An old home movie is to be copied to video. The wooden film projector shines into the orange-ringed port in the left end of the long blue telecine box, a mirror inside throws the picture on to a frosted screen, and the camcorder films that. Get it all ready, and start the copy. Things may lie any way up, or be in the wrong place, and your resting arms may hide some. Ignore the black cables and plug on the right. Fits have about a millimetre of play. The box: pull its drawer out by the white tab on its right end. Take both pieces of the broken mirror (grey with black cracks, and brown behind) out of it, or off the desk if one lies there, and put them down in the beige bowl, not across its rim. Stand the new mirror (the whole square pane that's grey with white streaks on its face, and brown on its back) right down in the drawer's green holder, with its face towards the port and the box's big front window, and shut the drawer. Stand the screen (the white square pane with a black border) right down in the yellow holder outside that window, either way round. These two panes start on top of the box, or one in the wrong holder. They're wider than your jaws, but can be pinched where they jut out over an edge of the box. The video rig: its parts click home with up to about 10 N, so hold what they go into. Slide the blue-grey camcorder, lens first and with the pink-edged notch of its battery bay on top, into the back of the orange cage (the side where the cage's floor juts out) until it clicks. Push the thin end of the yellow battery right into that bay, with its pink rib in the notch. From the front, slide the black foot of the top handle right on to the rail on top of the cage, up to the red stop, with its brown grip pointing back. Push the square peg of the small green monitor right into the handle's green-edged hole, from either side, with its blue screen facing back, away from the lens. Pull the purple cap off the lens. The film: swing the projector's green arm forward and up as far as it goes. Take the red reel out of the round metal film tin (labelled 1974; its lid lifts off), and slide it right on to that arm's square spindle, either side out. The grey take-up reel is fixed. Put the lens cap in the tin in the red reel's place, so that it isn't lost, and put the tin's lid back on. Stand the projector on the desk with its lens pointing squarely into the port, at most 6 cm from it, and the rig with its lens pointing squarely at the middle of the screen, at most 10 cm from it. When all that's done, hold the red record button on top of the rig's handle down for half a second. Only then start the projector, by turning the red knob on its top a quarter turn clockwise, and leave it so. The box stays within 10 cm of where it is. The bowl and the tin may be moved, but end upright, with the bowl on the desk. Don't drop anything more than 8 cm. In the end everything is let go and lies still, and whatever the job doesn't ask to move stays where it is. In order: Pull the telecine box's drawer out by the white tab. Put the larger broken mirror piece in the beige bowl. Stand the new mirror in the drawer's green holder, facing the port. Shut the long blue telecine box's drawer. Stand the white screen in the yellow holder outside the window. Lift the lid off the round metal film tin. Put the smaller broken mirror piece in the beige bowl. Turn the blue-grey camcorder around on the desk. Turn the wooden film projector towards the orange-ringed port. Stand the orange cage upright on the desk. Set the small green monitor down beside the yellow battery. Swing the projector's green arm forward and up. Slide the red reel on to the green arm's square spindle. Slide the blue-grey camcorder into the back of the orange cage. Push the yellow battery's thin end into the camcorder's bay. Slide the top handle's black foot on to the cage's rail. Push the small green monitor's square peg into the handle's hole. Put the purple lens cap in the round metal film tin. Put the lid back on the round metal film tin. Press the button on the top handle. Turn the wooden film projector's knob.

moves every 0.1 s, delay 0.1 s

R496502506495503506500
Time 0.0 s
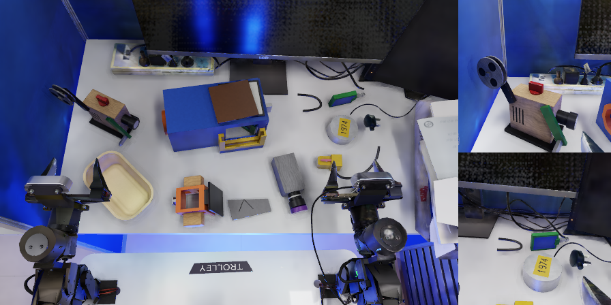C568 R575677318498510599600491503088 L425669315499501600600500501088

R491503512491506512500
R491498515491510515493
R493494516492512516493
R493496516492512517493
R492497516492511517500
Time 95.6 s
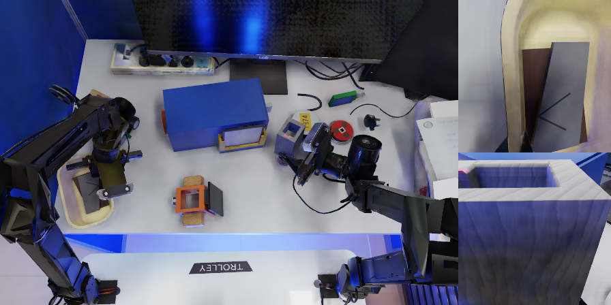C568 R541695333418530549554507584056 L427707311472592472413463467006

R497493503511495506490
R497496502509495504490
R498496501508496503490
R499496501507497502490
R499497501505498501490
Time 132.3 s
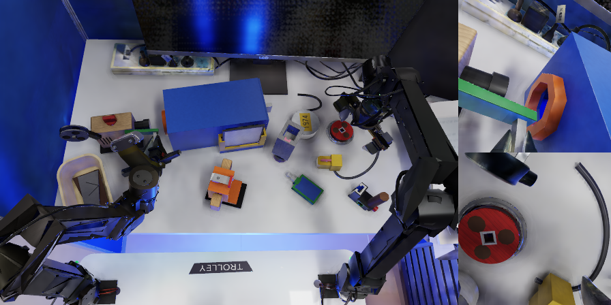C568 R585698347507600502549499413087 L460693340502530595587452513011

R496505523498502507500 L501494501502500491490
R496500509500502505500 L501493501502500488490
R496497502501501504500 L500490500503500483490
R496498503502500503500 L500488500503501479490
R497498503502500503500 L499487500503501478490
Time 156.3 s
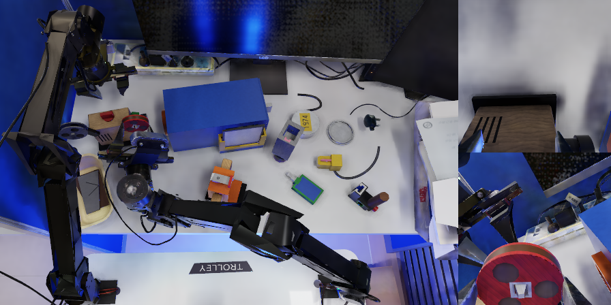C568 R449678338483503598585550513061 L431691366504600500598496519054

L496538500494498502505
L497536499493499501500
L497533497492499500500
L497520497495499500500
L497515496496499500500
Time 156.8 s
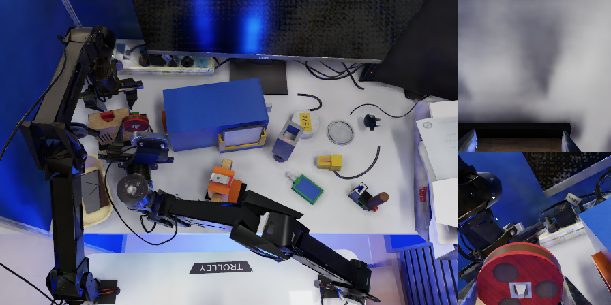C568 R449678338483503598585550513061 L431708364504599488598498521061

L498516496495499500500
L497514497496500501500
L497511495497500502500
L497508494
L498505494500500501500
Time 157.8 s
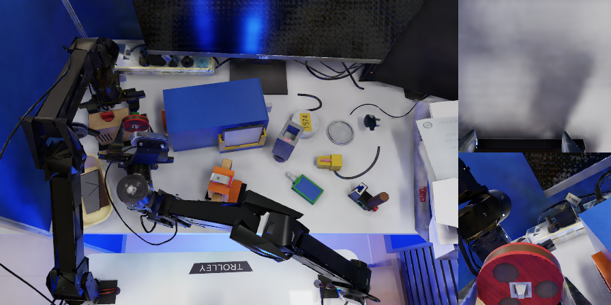C568 R449678338483503598585550513061 L432715361506598482598498521061

L502503490496503501500
L503503489496504501500
L504503489496504501500
L504503490496503500500
L503502491496503500500
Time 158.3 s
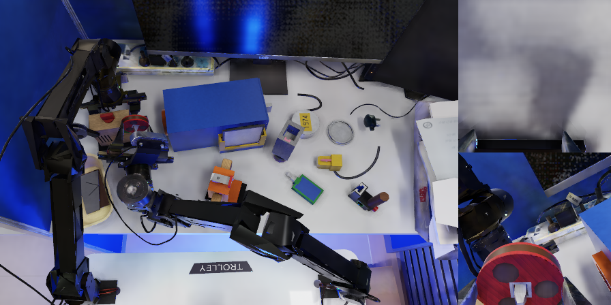C568 R449678338482503598585550514061 L433715360504598482598499517061

L503502491496502500500
L502503492496501500500
L502503492497501500500
L502502492497501500500
L502503492496501500500
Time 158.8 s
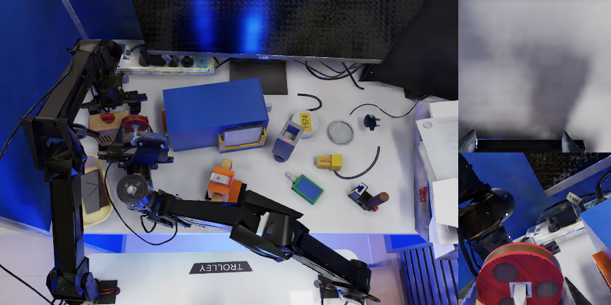C568 R449678338482503598585550514061 L433715359504598482599499516061

L502503492496500500500
L501502493497500501500
L501502494497500500500
L501502494497500500500
L501502494497500500500
R501500500500500500521 L501502494497500500500
R501500500500500500521 L501502494497500500500
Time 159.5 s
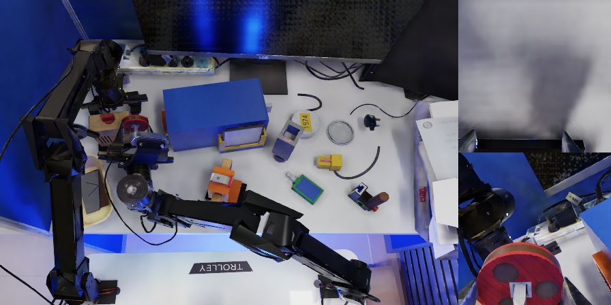C568 R449678338482503598585550514063 L433715359504598482599499515061

R500499500500500501517 L501502494497500500500
L500502497
L499502498
L499502498
L499502498
L499502498
L499502498
L499502498
L499502498
L499502498
L499502498
R502500485 L498498505502498501500
R505500471 L497493512505497501500
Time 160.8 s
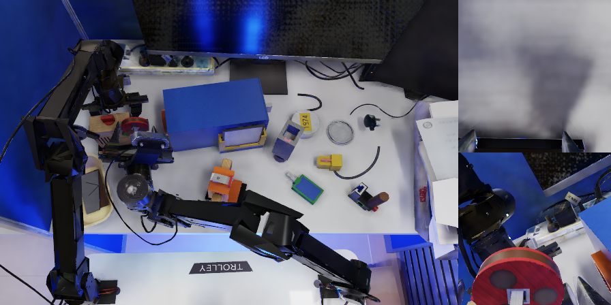C568 R449678338482503598585551513081 L434715358504598480599499515061

R504498473 L497493512506497501500
R514495484497502499500 L496481516510498502500
R526494492494505497500 L495469519514498503500
R535494494491507495500 L495457520516499504500
R537497492489506495500 L495453518516499504500
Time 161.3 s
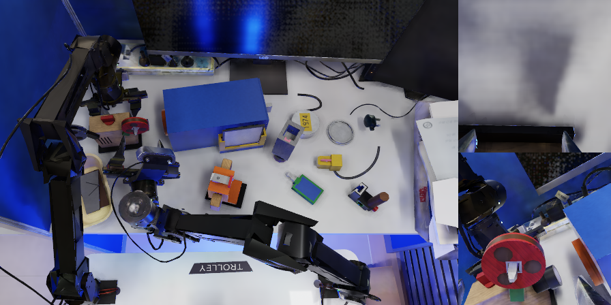C568 R455676328484508598586550510081 L434709360505599486599498516061

R539499491488506494500 L495454515515499504500
R528502494492505495500 L494467512512498503500
R529503494492505495500 L495467511512498503500
R535504494490505494500 L496462510513498503500
R541499493489506494500 L497453511515499504500
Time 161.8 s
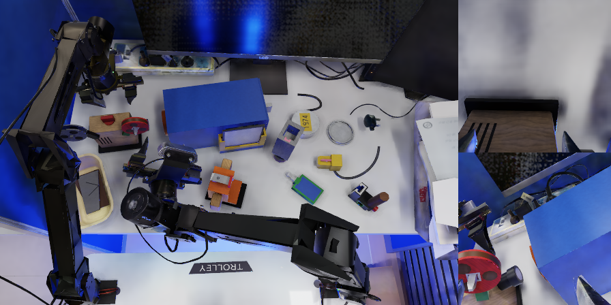C568 R470674326492523597589545496081 L434694363502600499599498516061

R530502496492505495500 L496463511512499503500
R530504497492505494495 L501470500511500502500
R534503496490505494495 L506471489511501502500
R541498496489506494500 L509464488515502501500
R530500497492504496500 L506471498513501501500
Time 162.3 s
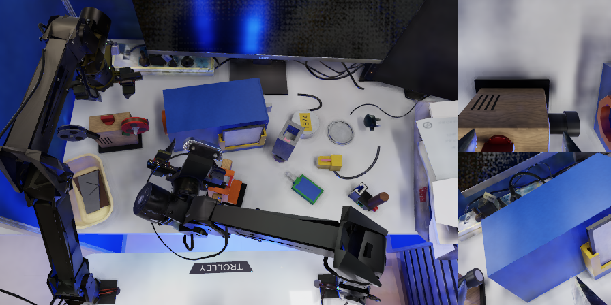C568 R485672324502537593591537483077 L438680358501600509599498513061

R530502498492504495500 L506476497512501501500
R535502498491505494500 L508477489512501501500
R543502498489506493500 L512470484514502501500
R531502498492504494500 L508476494513501501500
R531503499492504494500 L507481494512500501495
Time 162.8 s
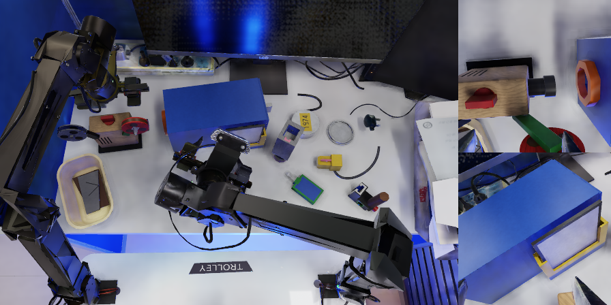C568 R499671324510549586591530472077 L445670348503598520600496506061

R536505500490504493500 L509481488512501501495
R544503500489505493500 L514476482514502500500
R532503499492504494500 L509480492513500499500
R530504500492503494495 L508484492512499500500
R535506502490504493495 L512486487513500500500
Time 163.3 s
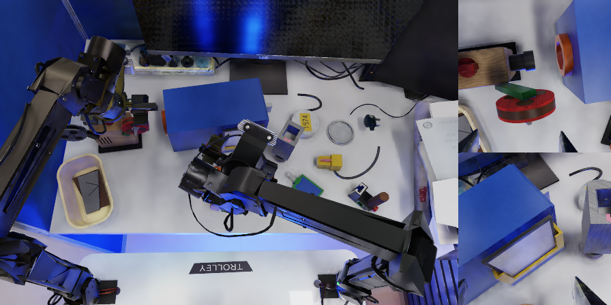C568 R513671325518559578591521463076 L451665337504596528600496500057

R543504503489505492500 L517483480514501499500
R531504500492503493500 L510485492512500499500
R530505501491502493500 L510488493512499499500
R535506503490503493500 L515491487513500499500
R542506505489504492500 L520490481513501498500
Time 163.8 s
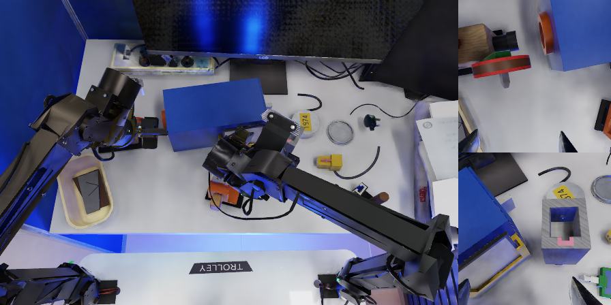C568 R528672327527567569589511455073 L459663325505593536600497494057

R529505502491502493500 L513489493512498498500
R514504498494500495500 L513493494512498497494
R506503497497500497500 L517496489513499497494
R505502498498500497500 L522497483513500497500
R504502498499500497500 L516494493511498497500
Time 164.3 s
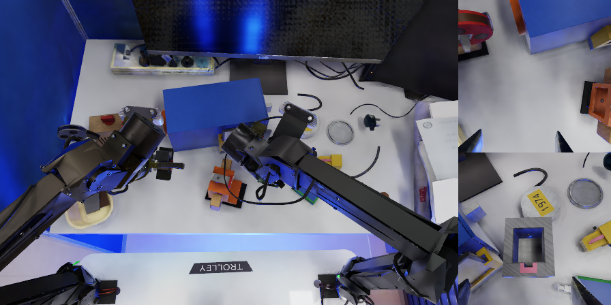C568 R536673329532571562587503451073 L468665313508589544599498487052

R504501498499500497500 L516497495511498496500
R505501499499500497500 L520502492512499496500
R504501499 L525505487513500495500
R503501500 L518499496511497495500
R502501500 L519500499511497494500
